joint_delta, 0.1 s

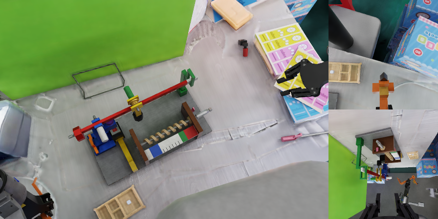R joints 32 99 -64 -98 -124 20 -61, 301 -306 271, 16 80 -57, -98 19 0, 25. L joints -98 83 126 -114 12 -41 -74, 208 334 174, -28 -3 -96, -29 96 6, 16. Camera 117 64 928, 32 -11 -94, -32 -95 0

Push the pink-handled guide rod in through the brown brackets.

L499481495471507536507484
